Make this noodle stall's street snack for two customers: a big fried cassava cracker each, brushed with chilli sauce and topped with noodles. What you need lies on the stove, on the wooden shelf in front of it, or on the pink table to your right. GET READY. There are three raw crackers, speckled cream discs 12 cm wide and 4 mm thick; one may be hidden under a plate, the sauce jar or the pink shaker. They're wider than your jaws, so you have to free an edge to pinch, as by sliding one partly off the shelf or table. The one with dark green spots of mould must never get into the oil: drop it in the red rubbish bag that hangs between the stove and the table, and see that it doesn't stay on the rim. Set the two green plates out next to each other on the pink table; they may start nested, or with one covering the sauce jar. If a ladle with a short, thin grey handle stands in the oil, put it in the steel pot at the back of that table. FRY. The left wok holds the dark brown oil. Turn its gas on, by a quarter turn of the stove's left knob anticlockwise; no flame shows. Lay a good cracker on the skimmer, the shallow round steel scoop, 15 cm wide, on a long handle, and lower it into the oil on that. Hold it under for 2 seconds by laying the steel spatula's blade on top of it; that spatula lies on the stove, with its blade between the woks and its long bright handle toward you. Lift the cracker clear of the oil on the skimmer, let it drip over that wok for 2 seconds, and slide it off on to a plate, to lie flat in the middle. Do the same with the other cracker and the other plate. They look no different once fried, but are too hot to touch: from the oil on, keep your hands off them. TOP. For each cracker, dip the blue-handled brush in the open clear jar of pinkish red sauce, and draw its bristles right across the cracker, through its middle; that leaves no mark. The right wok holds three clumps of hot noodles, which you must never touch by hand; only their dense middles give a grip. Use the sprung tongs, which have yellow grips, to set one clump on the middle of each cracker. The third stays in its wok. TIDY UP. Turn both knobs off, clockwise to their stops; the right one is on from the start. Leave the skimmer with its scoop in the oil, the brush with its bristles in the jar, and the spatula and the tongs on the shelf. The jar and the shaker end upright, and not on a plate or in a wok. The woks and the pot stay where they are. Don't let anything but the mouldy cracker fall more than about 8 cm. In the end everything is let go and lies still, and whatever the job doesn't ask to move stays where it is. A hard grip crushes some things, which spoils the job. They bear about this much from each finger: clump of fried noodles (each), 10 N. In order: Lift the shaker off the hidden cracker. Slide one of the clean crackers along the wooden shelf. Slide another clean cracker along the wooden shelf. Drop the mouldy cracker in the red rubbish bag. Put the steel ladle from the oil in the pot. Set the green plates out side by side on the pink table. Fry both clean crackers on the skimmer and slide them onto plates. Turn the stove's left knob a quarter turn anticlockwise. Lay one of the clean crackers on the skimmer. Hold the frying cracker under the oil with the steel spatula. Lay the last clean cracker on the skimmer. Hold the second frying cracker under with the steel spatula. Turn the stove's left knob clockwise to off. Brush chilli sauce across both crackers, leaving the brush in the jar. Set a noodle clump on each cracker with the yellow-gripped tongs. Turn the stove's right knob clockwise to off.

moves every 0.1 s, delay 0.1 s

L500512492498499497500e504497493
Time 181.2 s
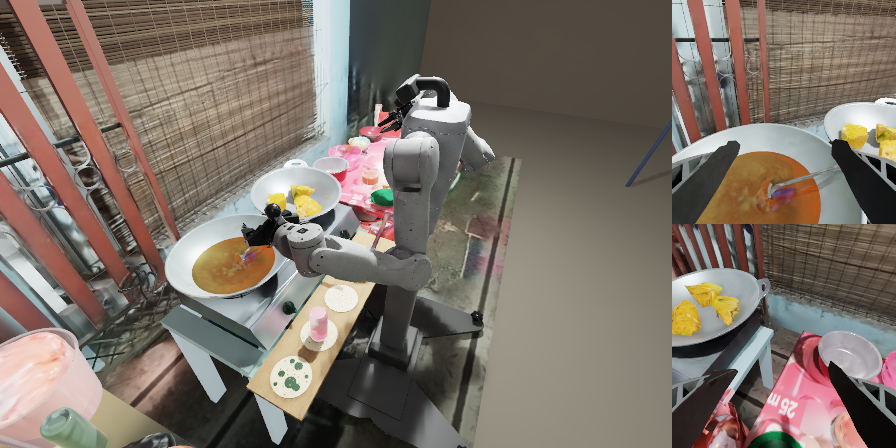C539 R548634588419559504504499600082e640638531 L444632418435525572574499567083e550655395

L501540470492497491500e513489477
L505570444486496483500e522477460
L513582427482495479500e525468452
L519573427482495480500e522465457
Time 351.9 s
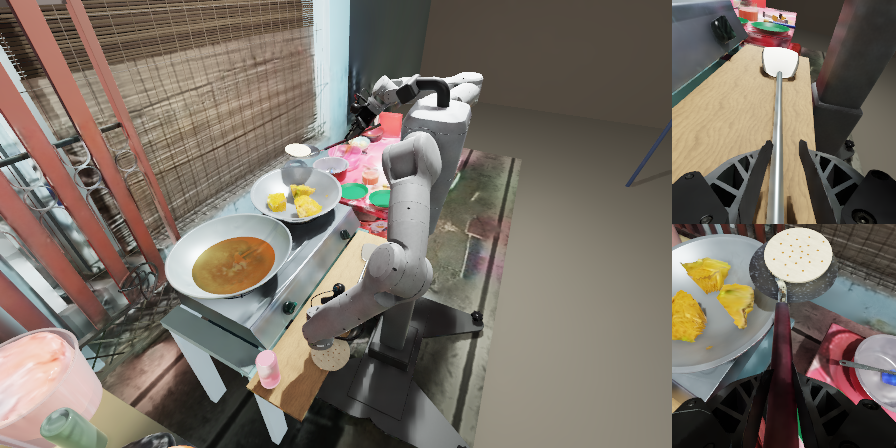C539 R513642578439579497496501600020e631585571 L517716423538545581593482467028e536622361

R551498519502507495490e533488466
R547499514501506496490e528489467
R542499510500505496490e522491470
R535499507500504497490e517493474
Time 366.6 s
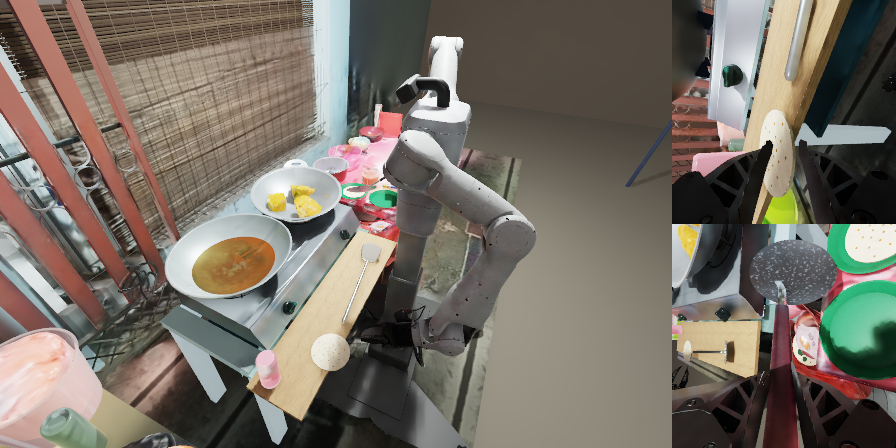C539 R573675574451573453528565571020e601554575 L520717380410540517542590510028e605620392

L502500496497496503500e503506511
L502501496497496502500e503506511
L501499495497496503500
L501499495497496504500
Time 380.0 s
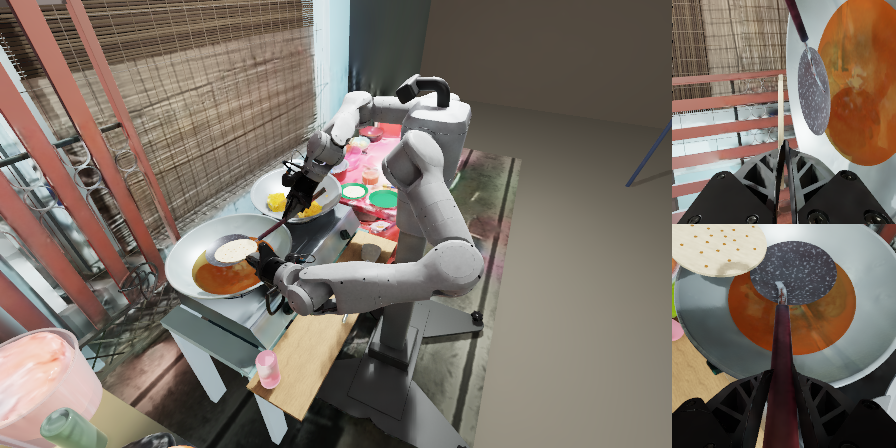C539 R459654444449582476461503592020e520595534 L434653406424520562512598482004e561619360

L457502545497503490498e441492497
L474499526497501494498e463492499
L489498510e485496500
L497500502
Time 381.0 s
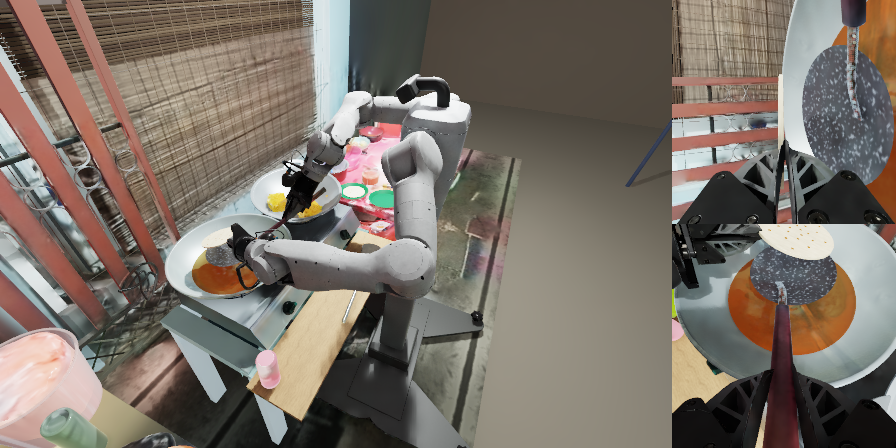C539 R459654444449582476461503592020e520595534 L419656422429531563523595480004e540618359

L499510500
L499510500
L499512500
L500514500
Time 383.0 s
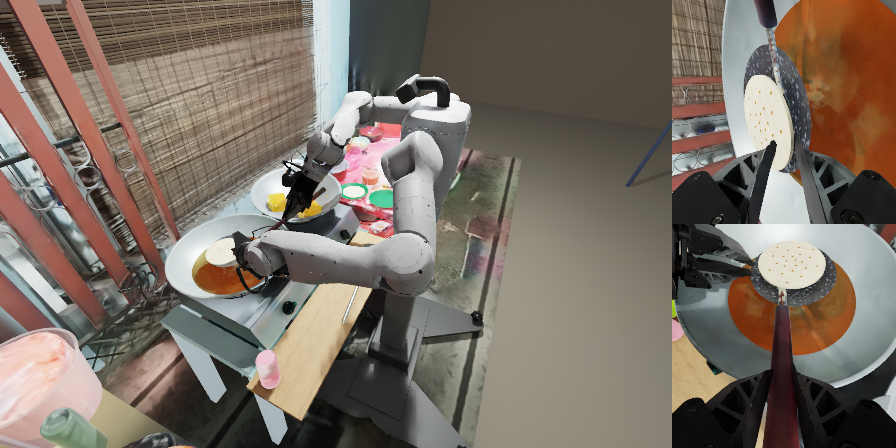C539 R459654444449582476461503592020e520595534 L424667416439559554544581461022e538613357

L507488495
L506486496
L506487496
L506488496
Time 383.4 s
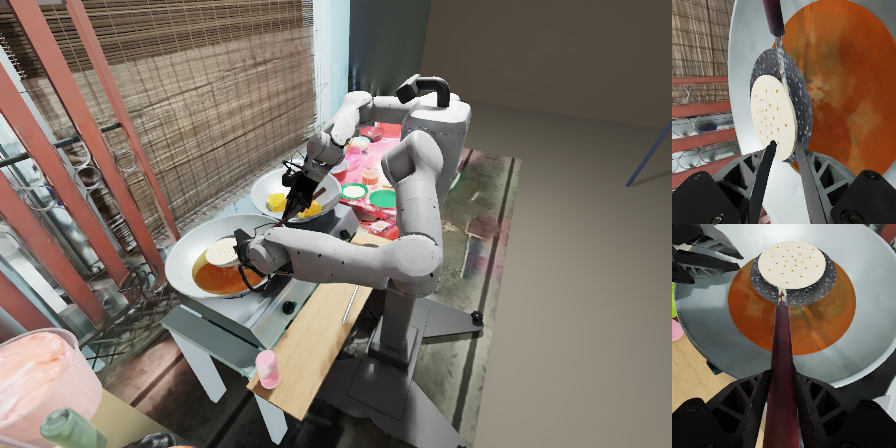C539 R459654444449582476461503592020e520595534 L427662414439559553544581461022e542614357

L503493498
L501498500
hold
hold
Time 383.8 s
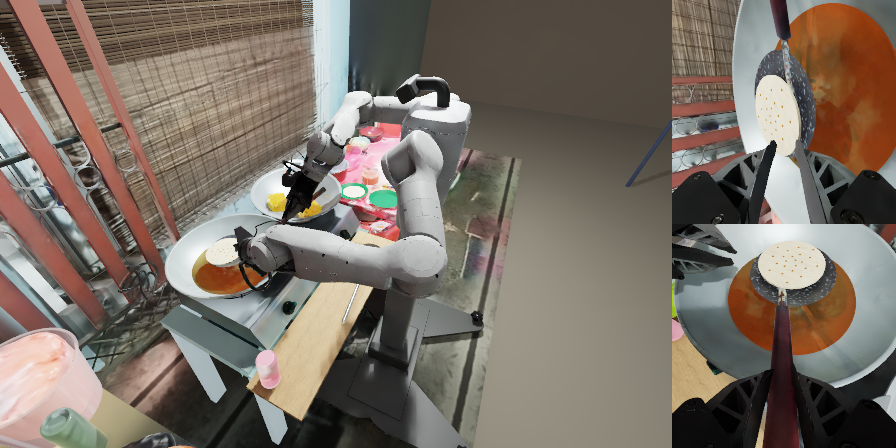C539 R459654444449582476461503592020e520595534 L428660413439559553544581461022e544614357

R499506499501500499490
R498512499501500498490
R498515499501500497490
R498513499
R498512499501501499490
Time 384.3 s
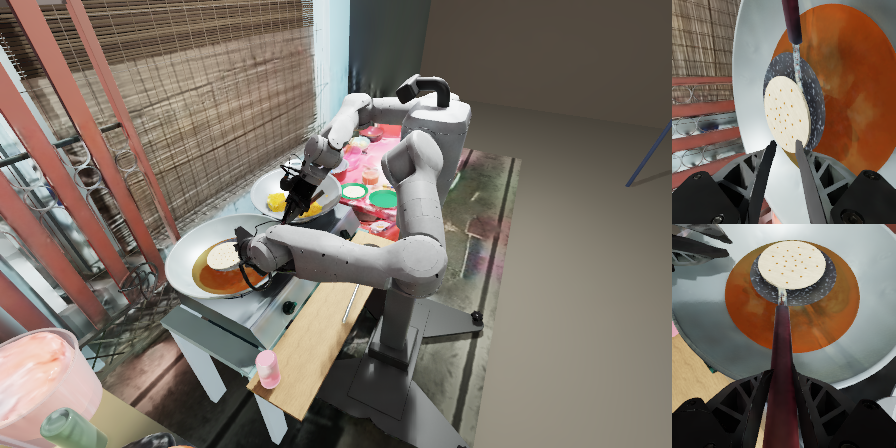C539 R458658444451584476461503592020e519596533 L428660413439559554544581461022e544614357

R499512499501500499490
R499511499501500499490
R499510500
R499509500501500499490
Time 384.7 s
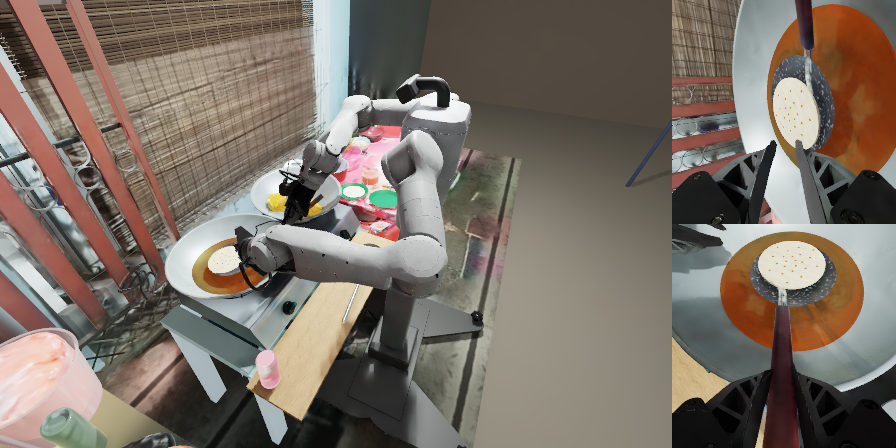C539 R458662443452585477461503592020e519597531 L428660413439559554544581461022e544614357

R500505500
R500505499
R501506499
R501507500
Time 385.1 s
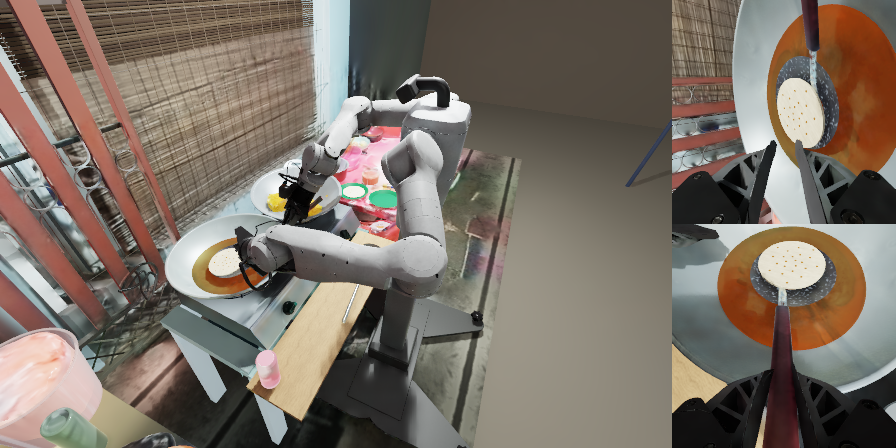C539 R458664443452585478461502592020e519598531 L428660413439559554544581461022e544614357

R500506500
R500506500
R500505500
R500504499
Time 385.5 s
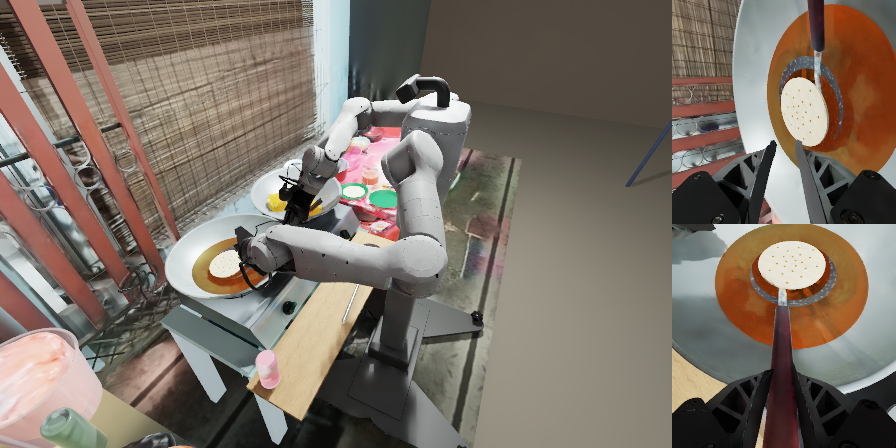C539 R458666443453585478461502592020e519599530 L428660413439559554544581461022e544614357

R500504499
R500504500
R500504500
R500503500
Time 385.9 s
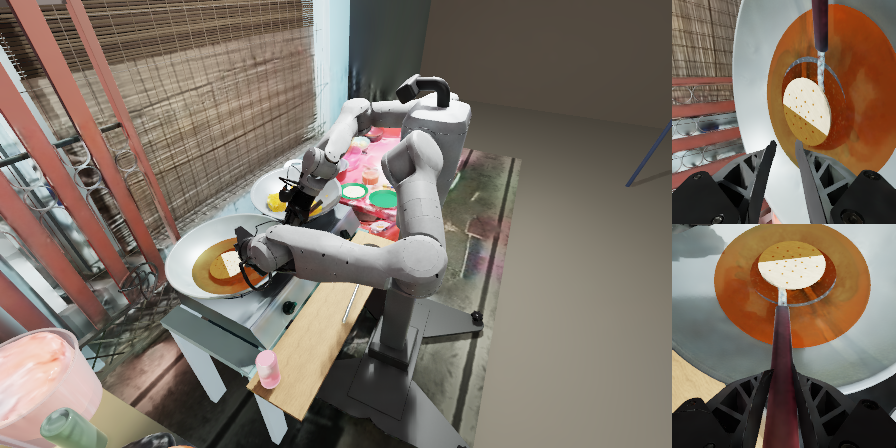C539 R458667443453585478461502592020e519600530 L428660413439559554544581461022e544614357

R500503500
R500504499
R500504500
R501504500
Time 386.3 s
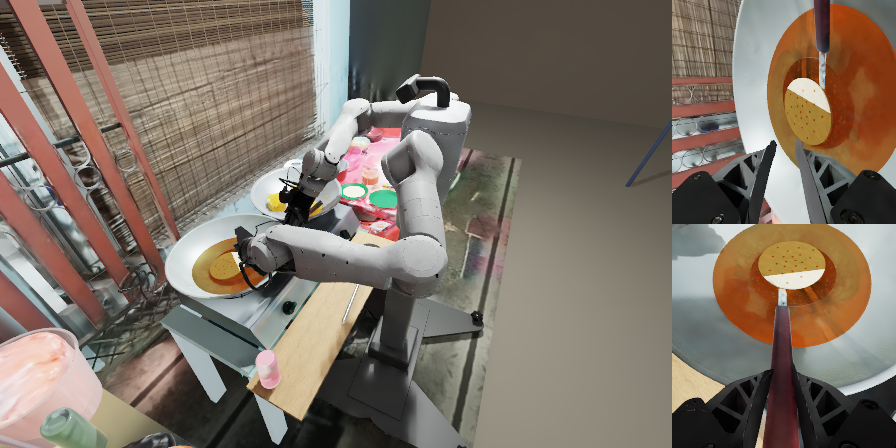C539 R458668443453585478461502592020e519600530 L428660413439559554544581461022e544614357

R500503500
R500504500
R500504500
R501504500
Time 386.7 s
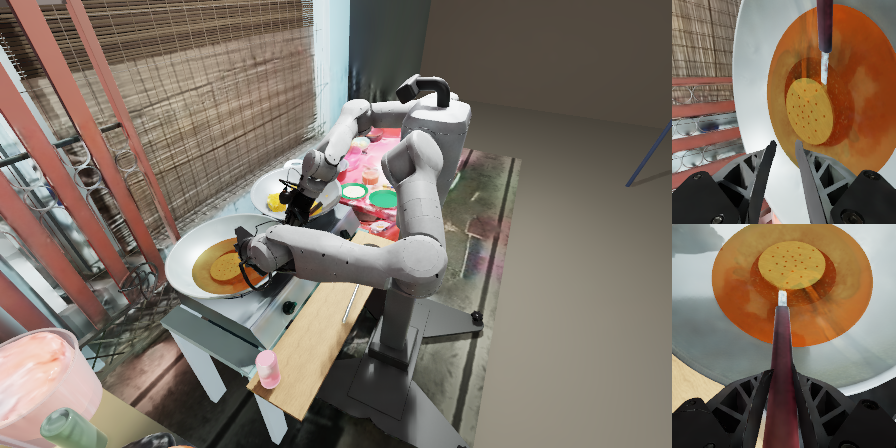C539 R458669443452585478461502592020e519601530 L428660413439559554544581461022e544614357

R501503500
R501502500
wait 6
L512502503502500497500e507502500
L542507511507501489500e526506501
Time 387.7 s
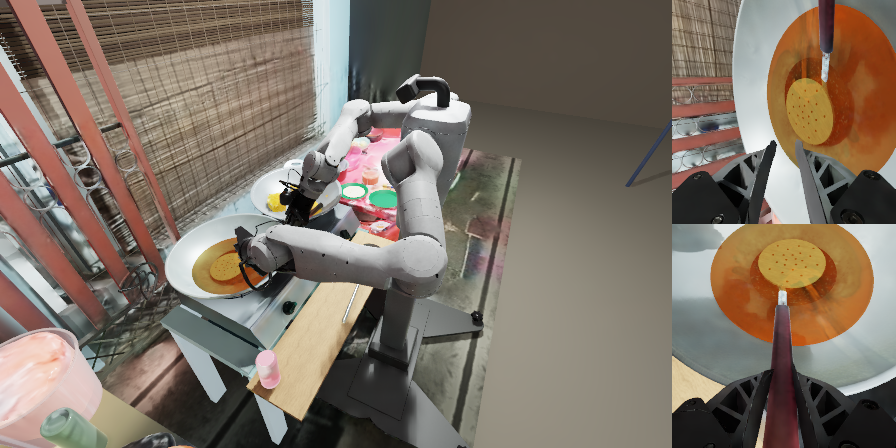C539 R458670443452585478462502592020e519601530 L429660413440559554544581461022e546615357

L575508518511503482500e547507504
L592503518511504480500e560504507
L586497514508504483500e559498509
L559495508504503490500e541495508
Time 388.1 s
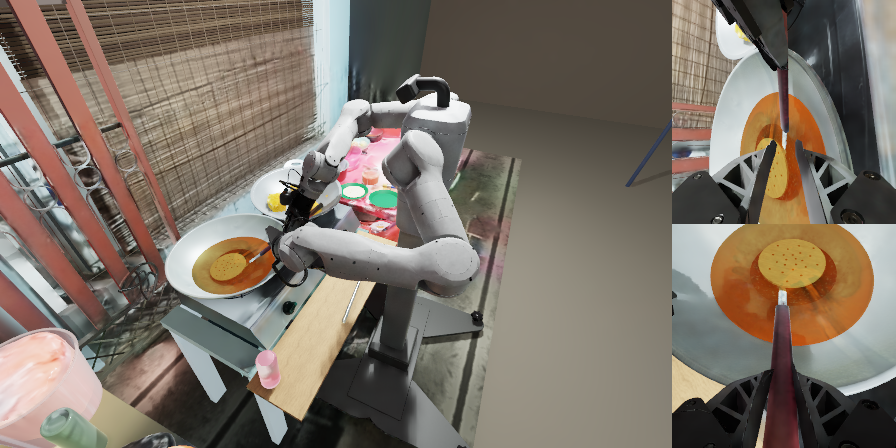C539 R458670443452585478461502592020e519601530 L458662421457562565561573470022e561616359

L525498502501501496500e519497504
L506500499
hold
hold
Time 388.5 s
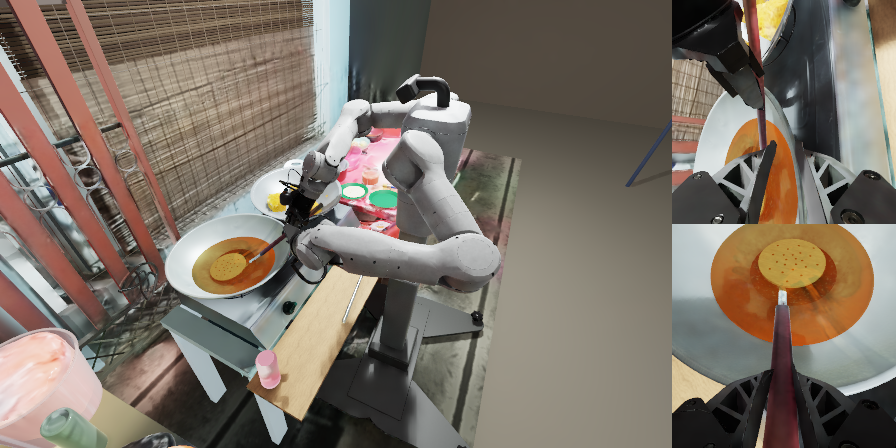C539 R458670443452585478461502592020e519601530 L469661423462563568564570470022e570616361

hold
L506513498500499495500e499501500
L524546495499499482500e497504501
L552582492498498466500e495508502
L579596493497499457500e494510502
L597589495497502455500e494509503
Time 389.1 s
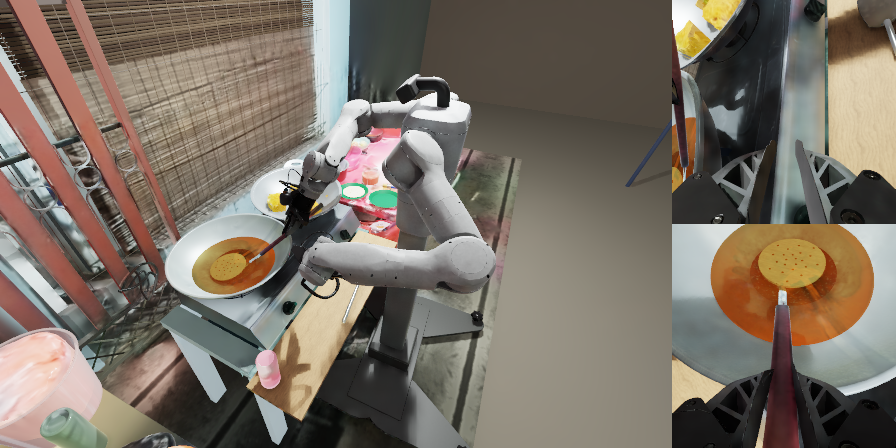C539 R458670443453585478461502592020e519601530 L484683421485574566584544470022e569617361

L594568496497504460500e494508502
L564539497498503474500e495506502
L526514500499501490500e498503501
L504503500
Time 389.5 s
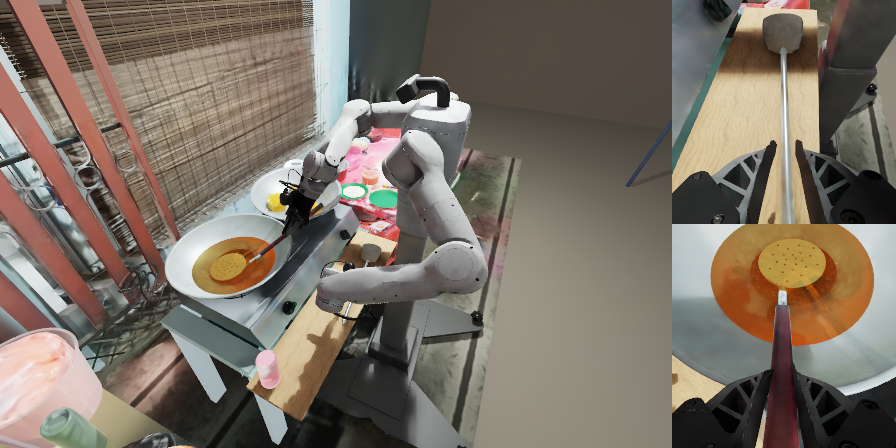C539 R458670443453585478461502592020e519601530 L515706420522574564594501466022e568620362

hold
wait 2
L501507502500500499509
L501512503500500499509
L501514504500499500505
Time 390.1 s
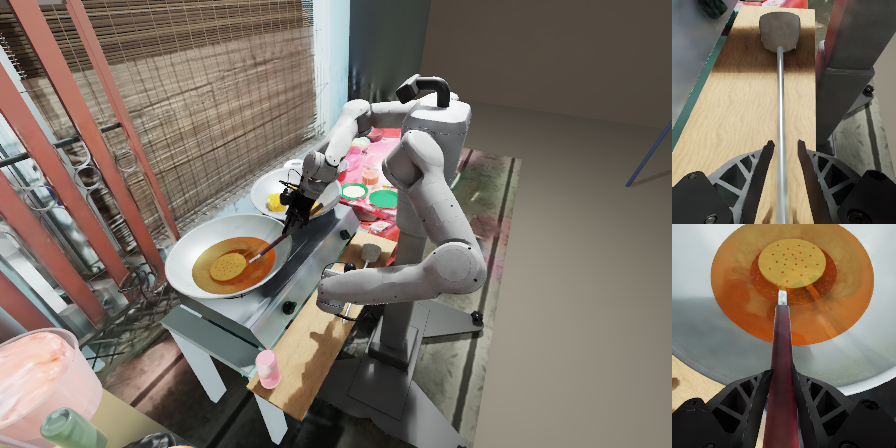C539 R458670443453585478461502592020e519601530 L516708420523574563594500466028e567621362

L501514504e493501498
L501512504e492500498
L502512502
L501513504
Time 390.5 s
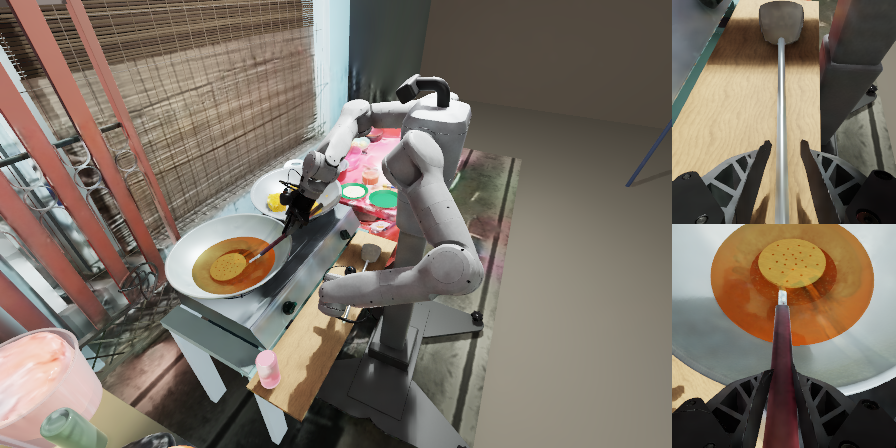C539 R458670443453585478461502592020e519601530 L517714422523574564594500466030e565622362

L502514505
L502514506
L501514506
L500508504
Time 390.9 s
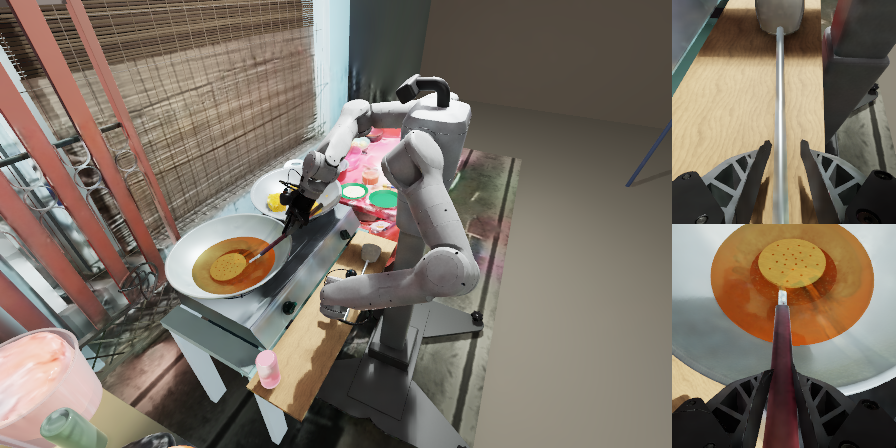C539 R458670443453585478461502592020e519601530 L517719424523574563594500466030e564625364

L500507503
L501509503
L502510504
L501508504
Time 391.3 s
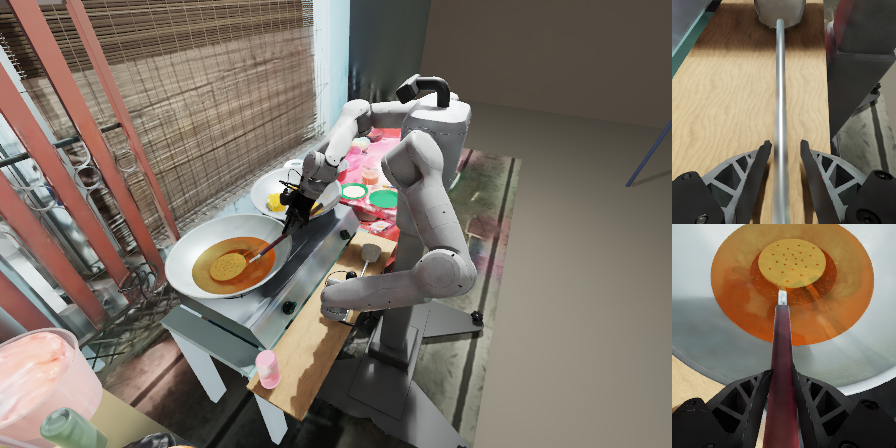C539 R458670443453585478461502592020e519601530 L518723425523574563594500466030e564627365

L500506503
L500506503
L500504502500500500470
L500502501500500500470
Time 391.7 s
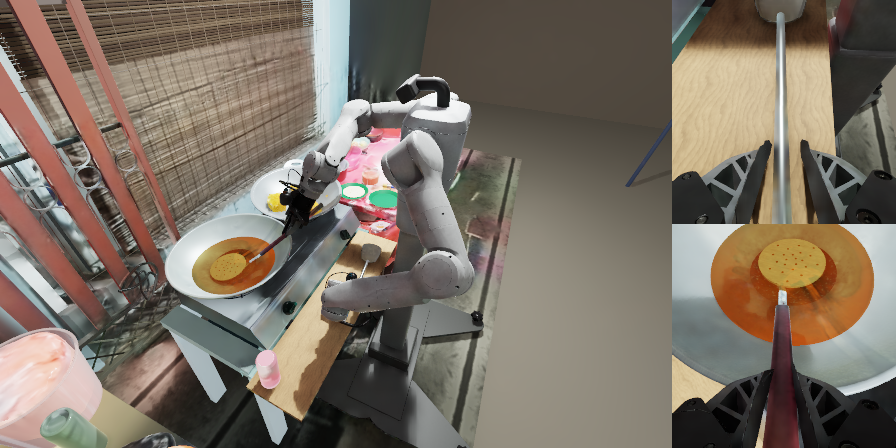C539 R458670443453585478461502592020e519601530 L518725426523574563594500466024e563629366

L500501499500500500484
L500501499500500500489
L500501499500500500489
L500501499500500500489
L500495499
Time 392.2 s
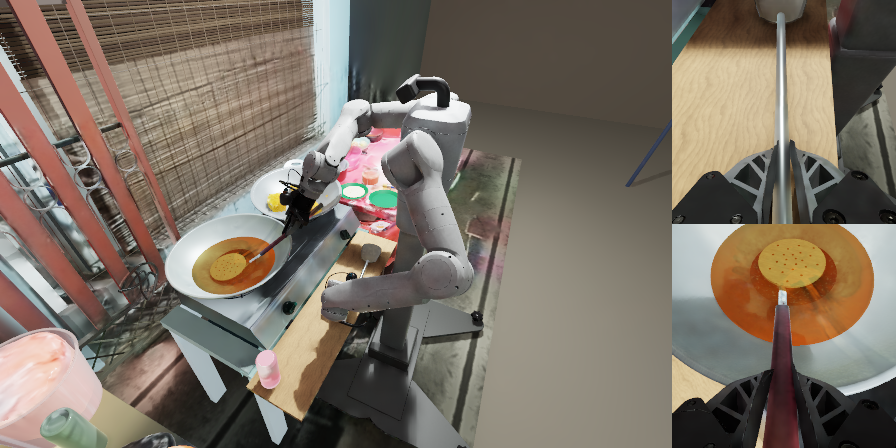C539 R458670443453585478461502592020e519601530 L518725427523574564594500466012e563629366

L500489499
L500487500
L501487500
L501485500
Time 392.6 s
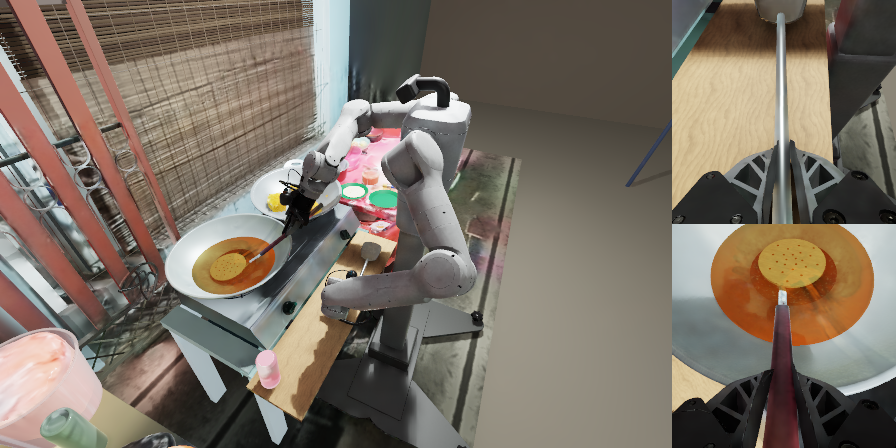C539 R458670443453585478461502592020e519601530 L518722426523574563594500466012e564627365

L500487501
L500493501
L500497500
L500498500
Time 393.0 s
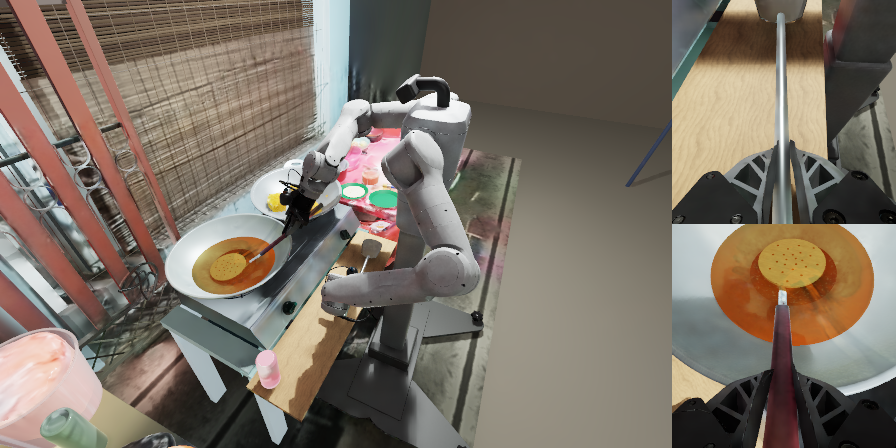C539 R458670443453585478461502592020e519601530 L518718426523574563594500466012e565625364

L500498501
L500498501
L499498501
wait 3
Le498500499
L499498503501502499490e491499498
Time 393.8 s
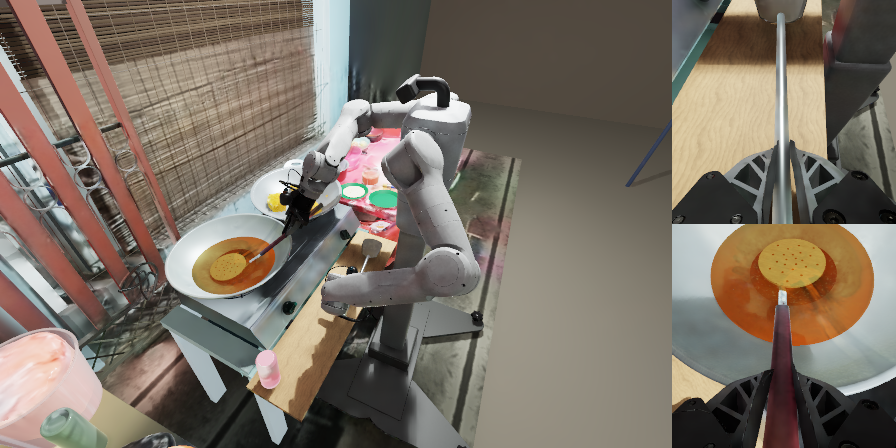C539 R458670443453585478461502592020e519601530 L518718426523574563594500466012e564625364

L498497505501505497490e481498495
L497496505501508496490e471497493
L494495502500509496490e463493492
L493494498499510495490e456488491
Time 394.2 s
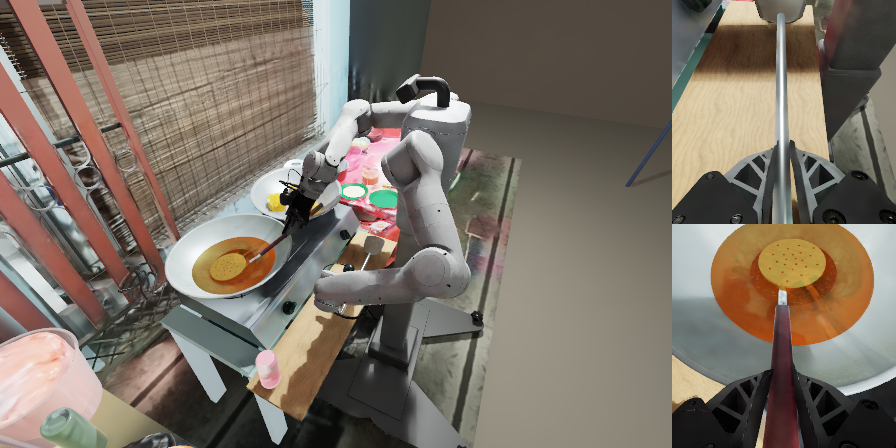C539 R458670443453585478461502592020e519601530 L517716429531571563591497459012e556623362

L490492491497511494490e451482492
L486490481494511494490e447476494
L480487471491510495490e446468496
L475484461488508496490e447459499
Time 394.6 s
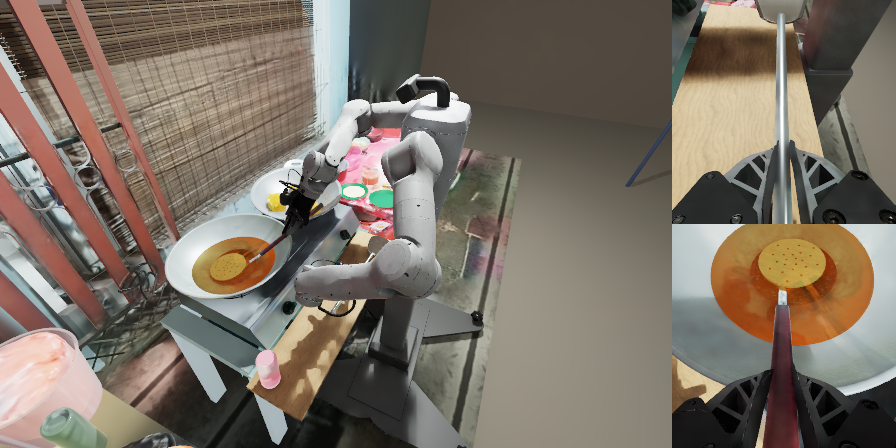C539 R458670443453585478461502592020e519601530 L514712424546570554584486448012e537615359

L468479451485506496490e451452503
L461472442483503497490e456445506
L453463436481499501490e465438509
L448453431479495504490e474433512
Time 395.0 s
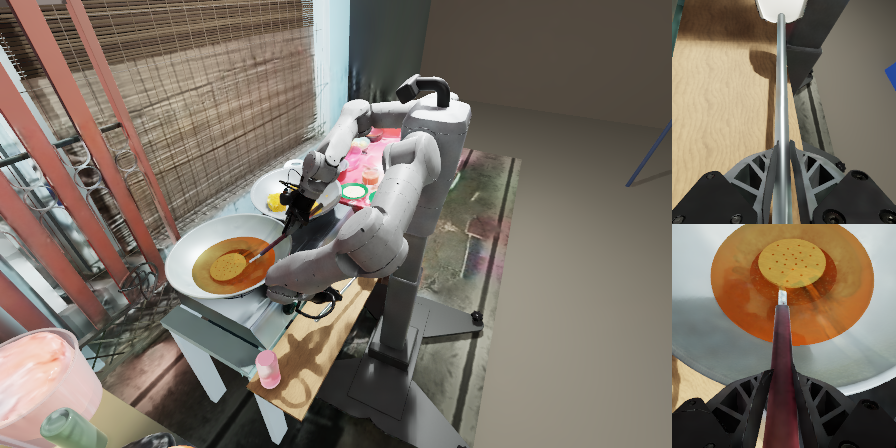C539 R458670443453585478461502592020e519601530 L503702405554576537579469447012e519596360

L447444429479491505490e484431515
L451436427479488506490e493432518
L455429428480486509490e503435519
L459423433482484512490e512438519
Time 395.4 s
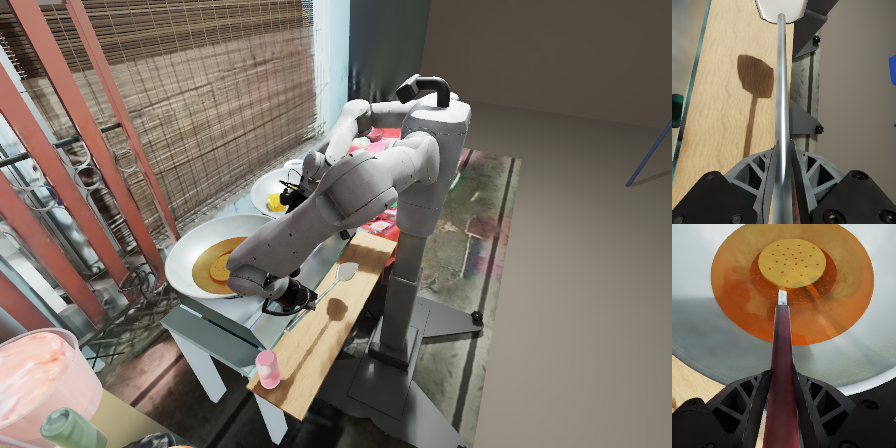C539 R458670443453585478461502592020e519601530 L484679378545587522587462469012e513570365

L466420438484483513490e518444519
L475420444486484513490e522451519
L482425451488485513490e524459518
L489433459490486512490e524466516
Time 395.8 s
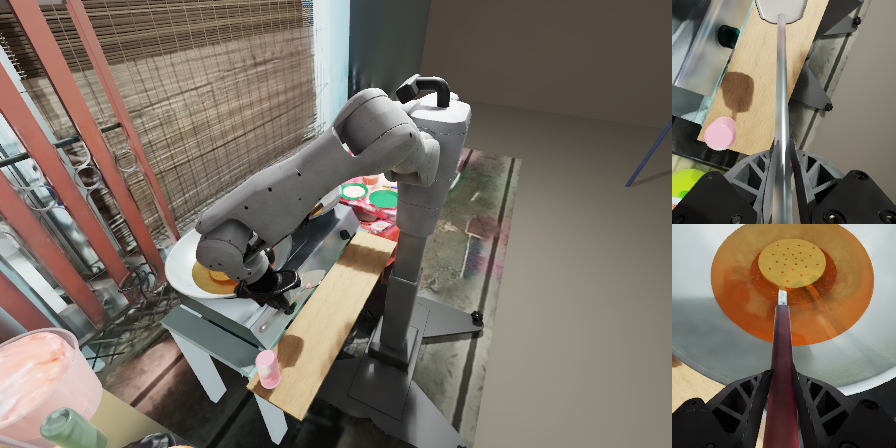C539 R458670443453585478461502592020e519601530 L472649355526596511596474497012e519549373

L495444468493488511490e521474513
L498458476495491508490e517482510
L499474485496495505490e510490506
L499489493498498502490e505496503
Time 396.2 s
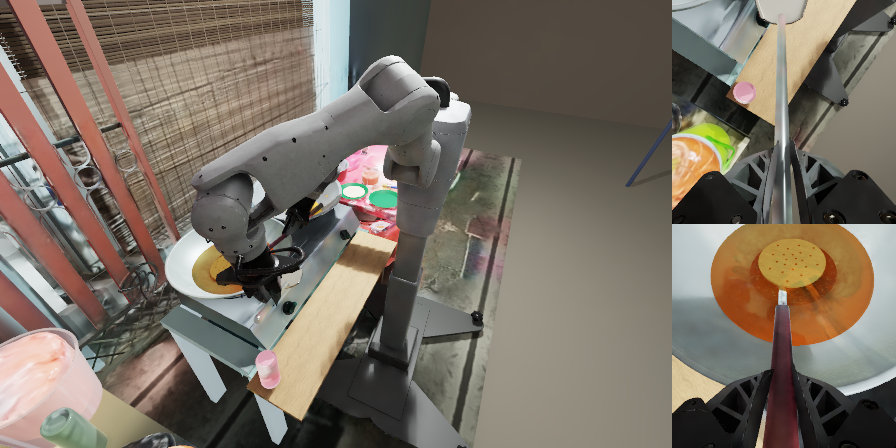C539 R458670443453585478461502592020e519601530 L471629344513599506598486513012e526539378

L500497497
L500499498
L500499498
L500499498
L500499498
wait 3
L493503506501499502490e499501500
L476512522503496505490e493502501
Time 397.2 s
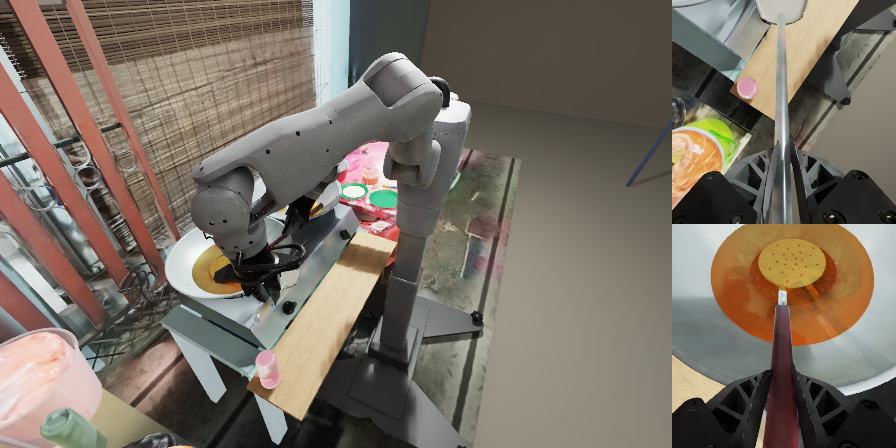C539 R458670443453585478461502592020e519601530 L470628343511599505598488515012e527539378

L456524544505492509490e485505502
L446533560507488510490e479508503
L447538568508485508490e475511504
L455540567507484505490e474513504
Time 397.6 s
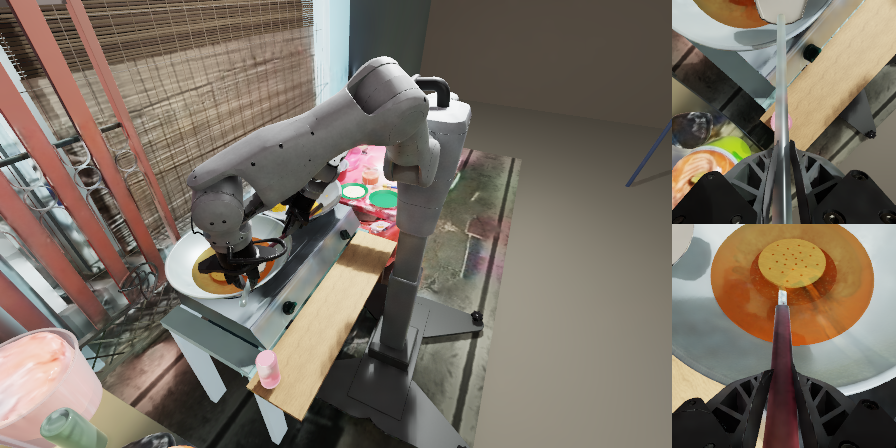C539 R458670443453585478461502592020e519601530 L451637361496599512595500530012e521541379

L467541561505484502490e476514503
L481537551503485499490e479513503
L492530539501489498490e484510502
L498520524500494498490e490507501
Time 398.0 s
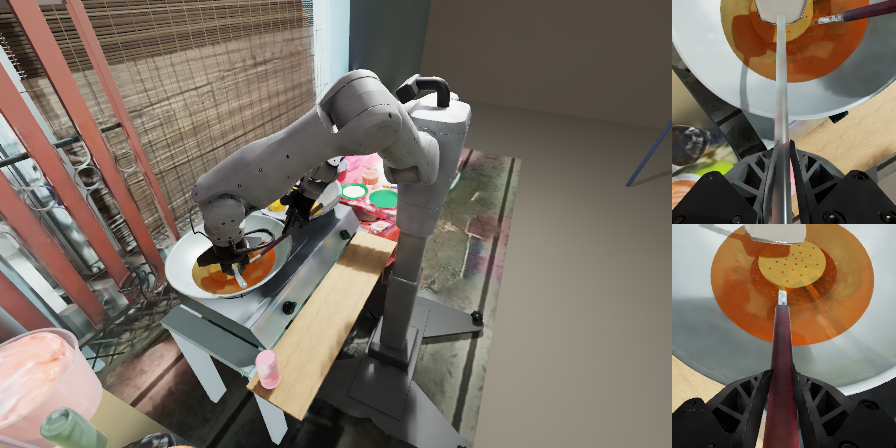C539 R458670443453585478461502592020e519601530 L438651383488598516585502552012e513545380

L501509511e496503501
L501503504
L501501502
hold
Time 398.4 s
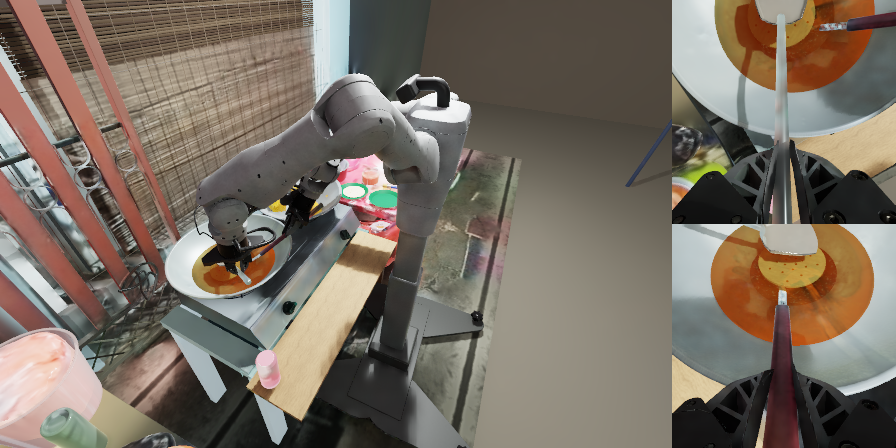C539 R458670443453585478461502592020e519601530 L437655387489598516583500555012e511547380

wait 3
L500506501
L499511500501500501490
L501513501
L501512500
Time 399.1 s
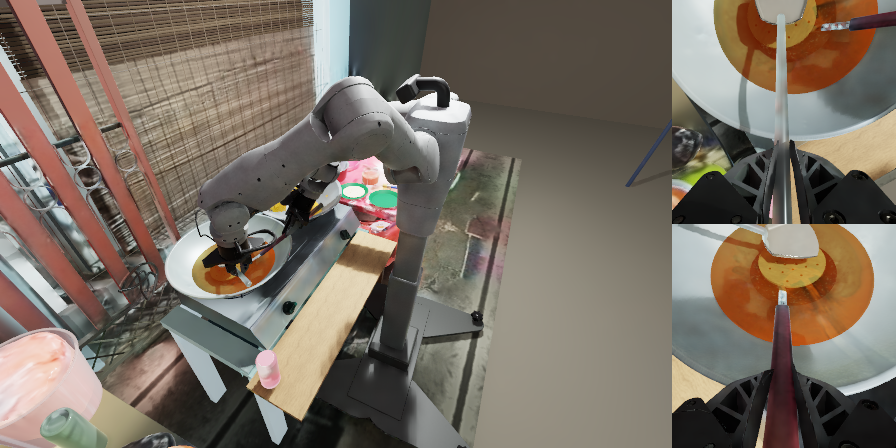C539 R458670443453585478461502592020e519601530 L437657387488598516583501555012e510548380

L501511500
L500509500
L499508500
L499508500501500501490
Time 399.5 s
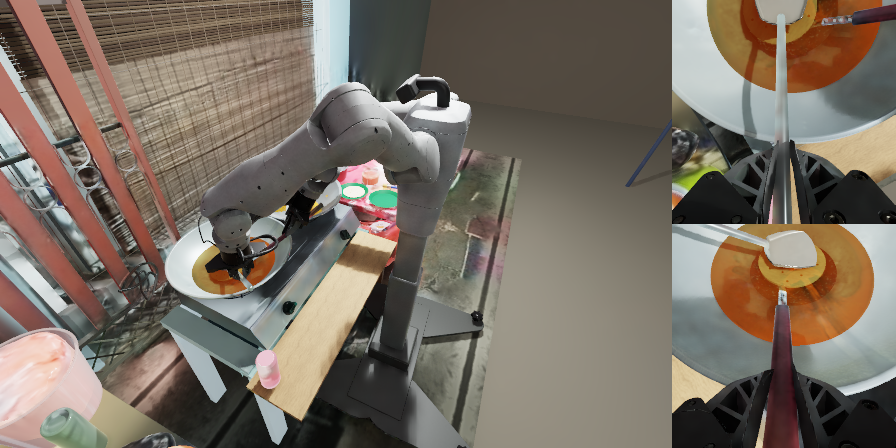C539 R458670443453585478461502592020e519601530 L437661387489598516583500555012e509550379

L500507500
L501504499
L501504499
L500506499
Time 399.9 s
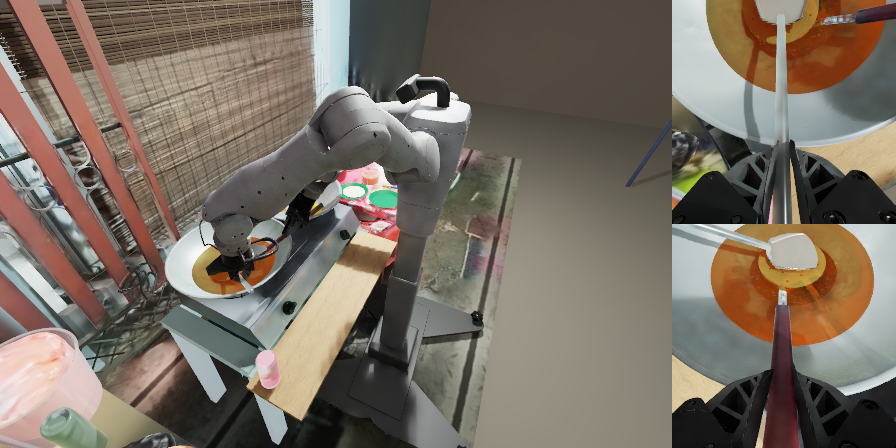C539 R458670443453585478461502592020e519601530 L437663387488598517583501555012e509551378

L500506499
L499504500
L499504499
L499505499
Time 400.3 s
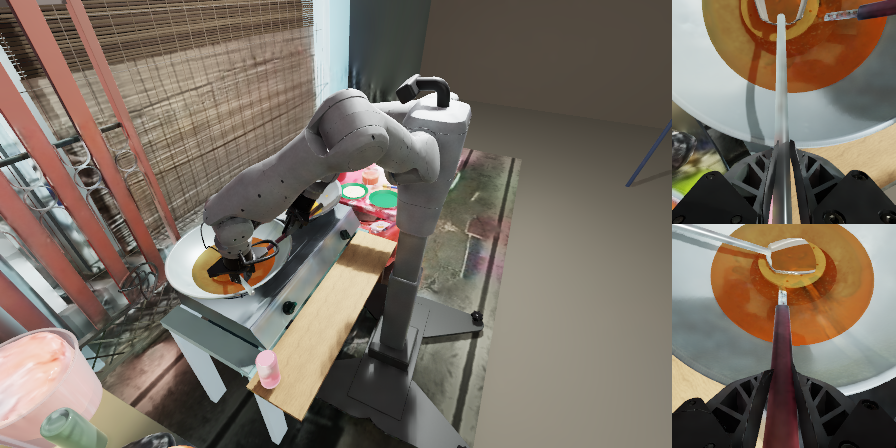C539 R458670443453585478461502592020e519601530 L437665387488598517583500555012e508552378

L499505499
L499505500
L500505499
L501505499
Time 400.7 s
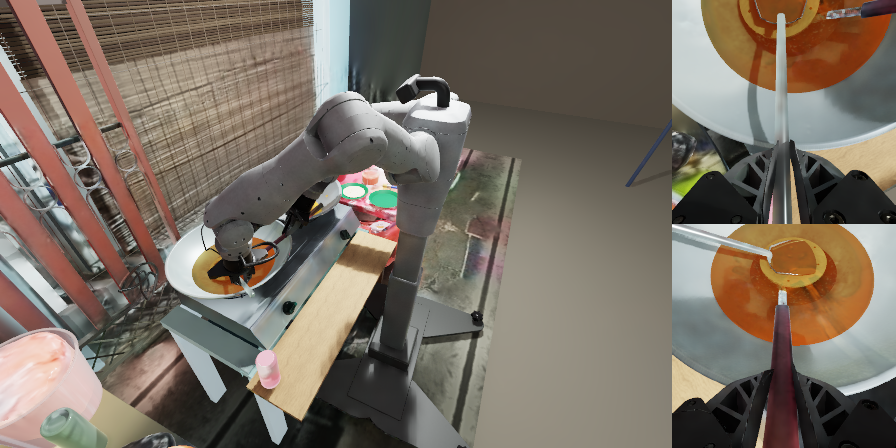C539 R458670443453585478461502592020e519601530 L437666387488598517583501555012e508553377

L501506499
L500506499
L501504499
L501502499
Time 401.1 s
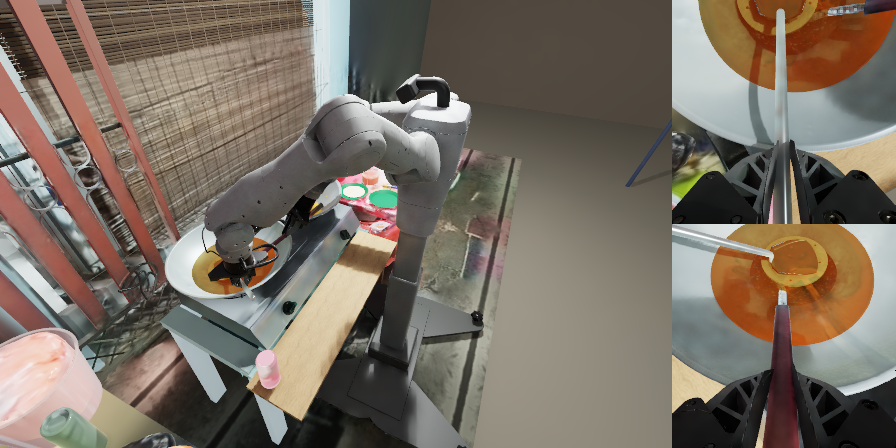C539 R458670443453585478461502592020e519601530 L437668387488598517583501555012e507554377

hold
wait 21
R500499500 L500494500
R500498500 L500488500
R500496500 L498483500
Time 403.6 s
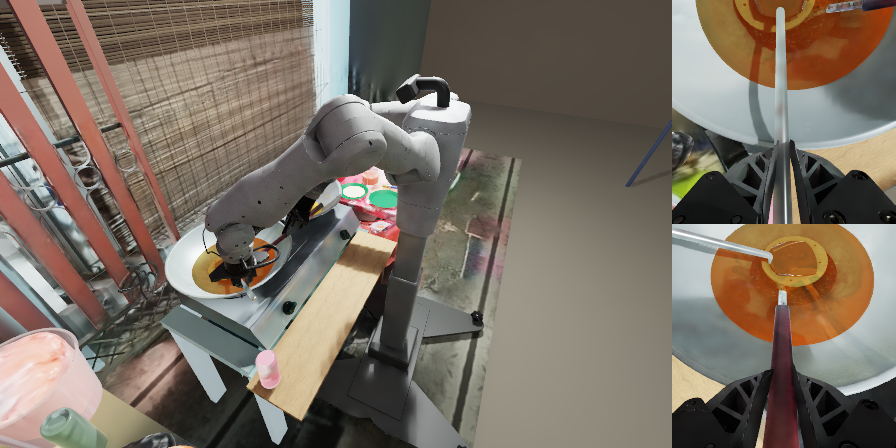C539 R458670443453585478462502592020e519601530 L438668387489598517583500555012e508554377

R501494500499500501490 L496482501
R500496500 L497488501
R499496501 L497488501
R499494501499500502490 L498486500
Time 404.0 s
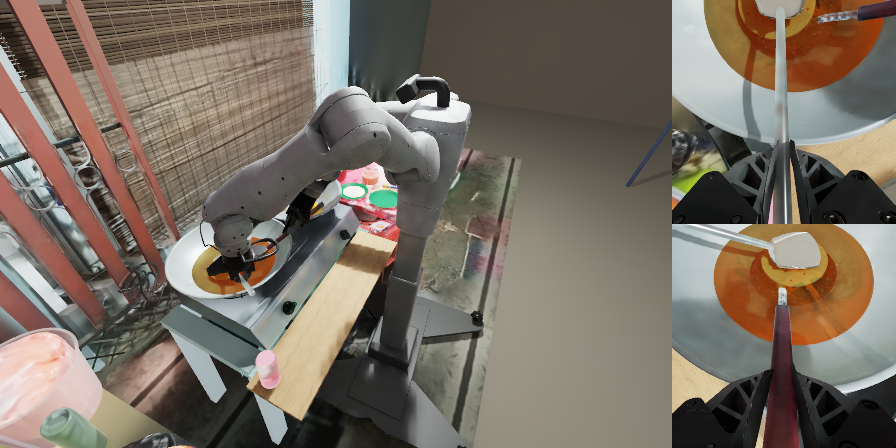C539 R458669443452585477461503592020e519601531 L438663387488598517583500555012e509551378

R500492501 L497482500
R501492501499500502490 L497482500
R501492501499501503490 L497482501
R500492501499501503490 L498483501
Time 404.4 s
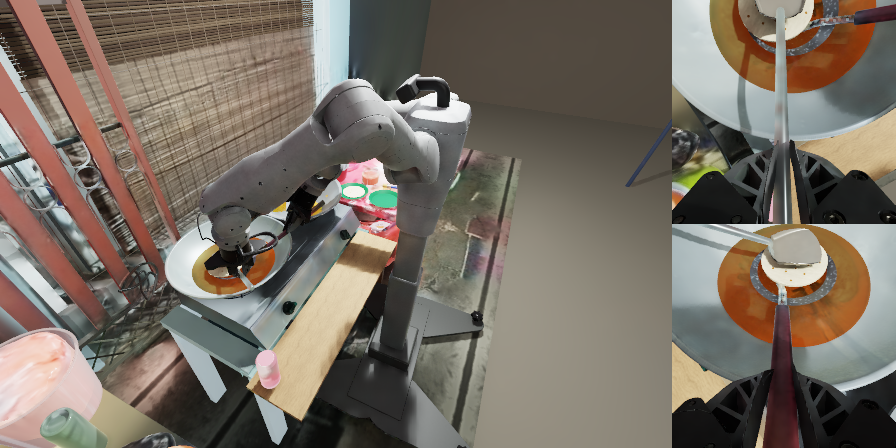C539 R459666443450583477461503592020e520600532 L438657387489598517583500555012e511548379

R500494500 L498488500
R499494501499500502490 L497488500
R500492502 L498485500
R500494501 L496488500
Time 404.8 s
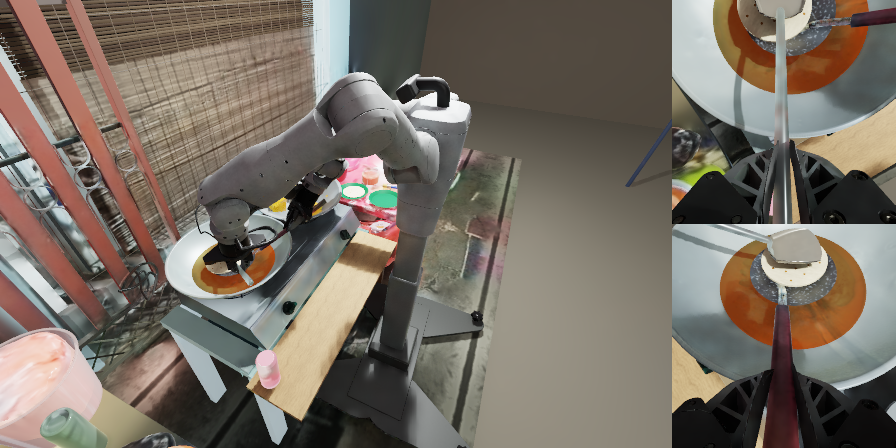C539 R459664443448582476461503592020e520600533 L438653387489598517584500555012e512546380

R500493500499500502490 L496487499
R500492501499500503490 L497485500
R500490502499500503490 L496481499
R500490501499500503490 L496481499
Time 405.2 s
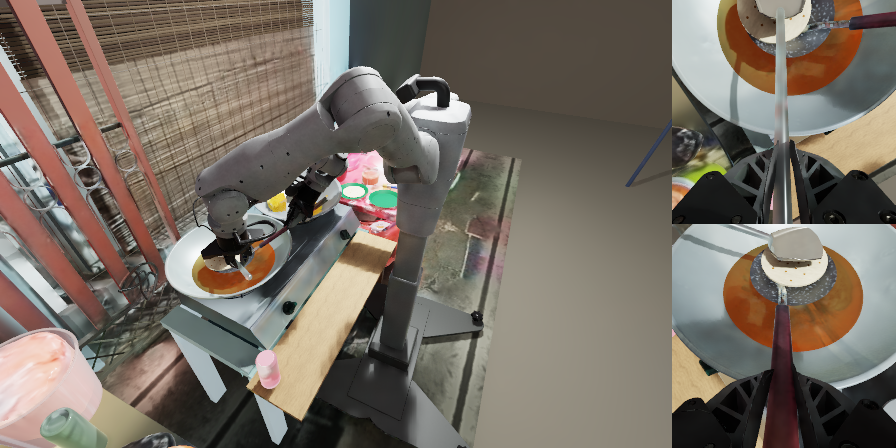C539 R460662444446580475461503592020e520599535 L438648387489598517584500555012e514544381

R500489501499501503490 L496481499
R501489501498501503490 L496481500
R501493501 L497487499
R500497501 L497493499
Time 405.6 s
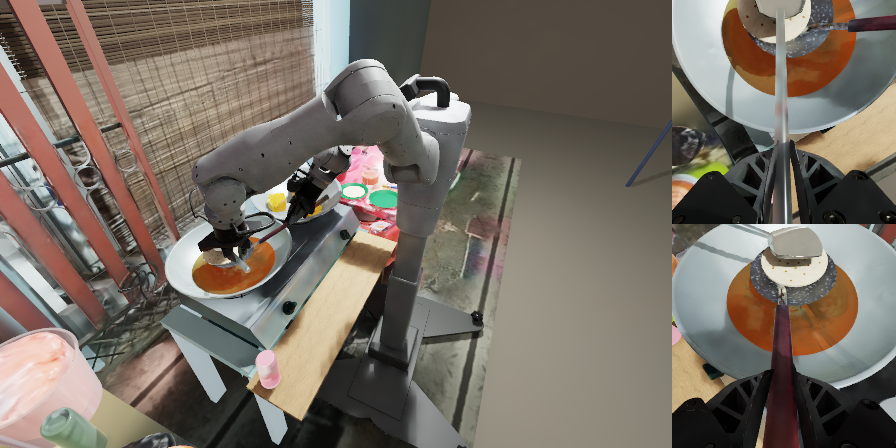C539 R460658444443578474462503592020e521598536 L438643387489598517584500555012e515542382

R499498500 L497497499
R498498501 L497497500
R498498501 L497497500
L498498501
